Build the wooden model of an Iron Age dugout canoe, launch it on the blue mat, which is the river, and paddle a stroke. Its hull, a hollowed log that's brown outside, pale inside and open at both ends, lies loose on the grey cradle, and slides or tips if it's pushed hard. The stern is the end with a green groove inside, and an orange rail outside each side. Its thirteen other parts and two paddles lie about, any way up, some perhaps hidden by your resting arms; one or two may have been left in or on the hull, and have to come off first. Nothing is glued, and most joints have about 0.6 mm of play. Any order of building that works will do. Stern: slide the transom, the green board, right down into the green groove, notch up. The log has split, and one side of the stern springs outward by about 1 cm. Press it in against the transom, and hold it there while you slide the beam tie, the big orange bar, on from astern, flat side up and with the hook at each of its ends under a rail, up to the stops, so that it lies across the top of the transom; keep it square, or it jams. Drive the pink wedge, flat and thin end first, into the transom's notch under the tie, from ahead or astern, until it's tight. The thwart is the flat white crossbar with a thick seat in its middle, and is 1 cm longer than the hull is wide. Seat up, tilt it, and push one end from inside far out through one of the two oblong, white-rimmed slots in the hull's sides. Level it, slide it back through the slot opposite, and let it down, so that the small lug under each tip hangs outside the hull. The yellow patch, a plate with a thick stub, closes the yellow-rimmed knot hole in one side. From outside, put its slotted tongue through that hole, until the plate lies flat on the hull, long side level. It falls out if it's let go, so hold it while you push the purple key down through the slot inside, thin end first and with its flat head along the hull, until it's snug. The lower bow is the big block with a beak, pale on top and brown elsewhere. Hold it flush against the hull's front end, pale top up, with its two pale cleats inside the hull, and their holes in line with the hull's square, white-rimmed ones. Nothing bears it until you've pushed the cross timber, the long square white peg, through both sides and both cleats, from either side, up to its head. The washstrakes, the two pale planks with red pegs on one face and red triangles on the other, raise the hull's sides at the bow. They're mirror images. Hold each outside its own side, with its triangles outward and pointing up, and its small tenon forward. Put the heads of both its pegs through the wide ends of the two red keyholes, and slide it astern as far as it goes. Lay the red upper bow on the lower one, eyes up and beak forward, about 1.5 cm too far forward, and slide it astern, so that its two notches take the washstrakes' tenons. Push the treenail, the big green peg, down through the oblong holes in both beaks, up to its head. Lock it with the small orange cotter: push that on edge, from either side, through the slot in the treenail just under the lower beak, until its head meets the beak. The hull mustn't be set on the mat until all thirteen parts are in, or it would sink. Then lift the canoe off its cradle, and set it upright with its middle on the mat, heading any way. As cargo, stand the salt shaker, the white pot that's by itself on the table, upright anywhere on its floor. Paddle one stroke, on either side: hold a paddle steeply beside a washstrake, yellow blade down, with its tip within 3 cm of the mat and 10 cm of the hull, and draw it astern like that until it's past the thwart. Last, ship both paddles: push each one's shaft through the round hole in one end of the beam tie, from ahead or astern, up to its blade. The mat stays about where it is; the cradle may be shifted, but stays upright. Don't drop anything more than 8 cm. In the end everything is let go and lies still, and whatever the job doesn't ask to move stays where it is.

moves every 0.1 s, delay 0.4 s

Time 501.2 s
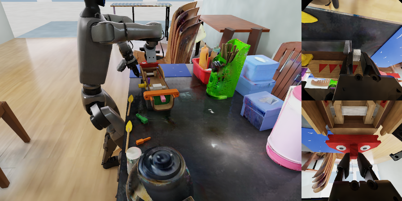C532 R497596511492588548402501483016e503540448 L483612492536593506480501598016e466548528

R506501497e500491500
R506501493
R502502493
R500502495
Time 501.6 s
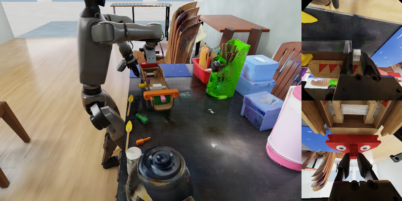C532 R497596511492587549402502481016e503540448 L483612492536593507480501598015e466548528

R500503497
R501504497
R503505497
R504505496
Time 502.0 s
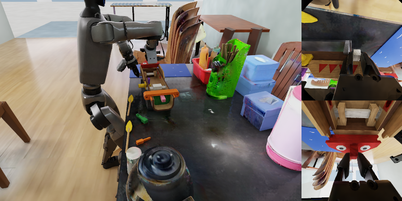C532 R498596510494587550402503482016e504538447 L483612492536593507480501598015e466548528

R505504496
R504503495497500499490e499494501
R504503495497500498490e499494501
R503503494498501498490
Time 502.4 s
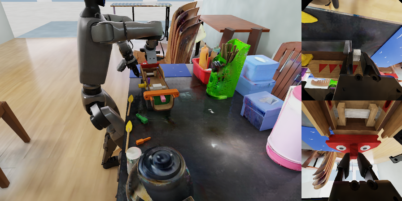C532 R498596510494586550402504482016e504538447 L483612492536593507480501598016e466548528

R502505494
R502506494
R504507494497502499490
R505507494497501499490
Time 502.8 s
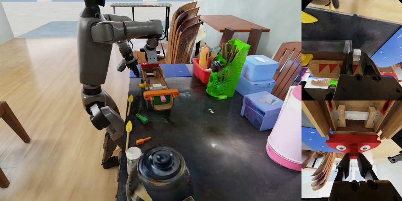C532 R498596509493587549402503480016e504537447 L483612492536593506480501598015e466548528

R506506493497501499490
R507505493497501498490
R506504493497502498490
R506504493497502498490
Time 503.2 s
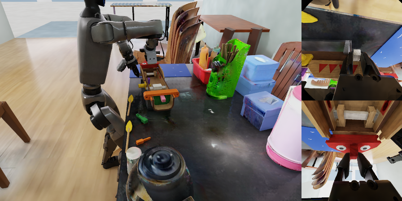C532 R498596509493586550402503481016e504537446 L483612492536593506480501598015e466548528

R505504492497502498490
R504504492497501498490
R505505492497501497490
R506506492497502498490
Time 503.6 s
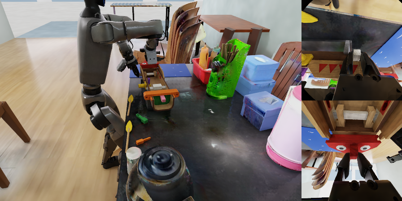C532 R498596509492586550402502481016e504537446 L483612492536593506481501598015e466548528

R507506492497502498490
R506506492497502498490e500496500
R506507492496502498490e499496501
R506507492496502498490
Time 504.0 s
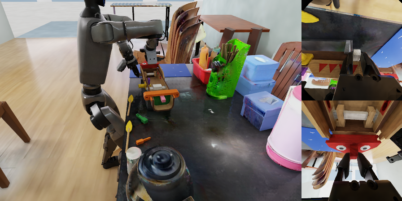C532 R498596509493586550402503481016e504536445 L483612492536593505481502598015e466548527

R506506494497502498490
R506506494497502498490
R506505494497502498490
R506505494497501498490
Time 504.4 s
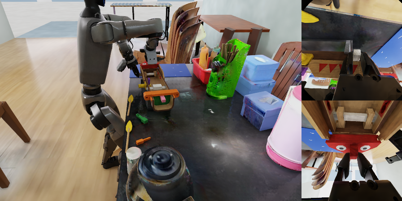C532 R498596508493586550402503481016e504535445 L483612492536593505481502598016e466548527

R506505494497501498490
R506505494497501497490
R506505495497502497490
R505505495497502498490
R506505495498502497490
R506505495498501497490
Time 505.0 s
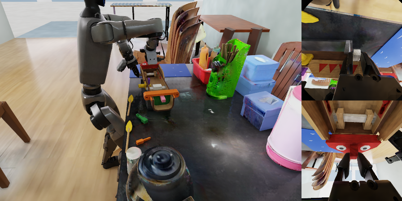C532 R498596508492587549402502481016e504535445 L483612492536593506481502598016e466548527

R506505495498501497490
R505505495497501498490
R505505495497502498490
R505505495497502498490
R505505496498501497490
R505505496498501497490
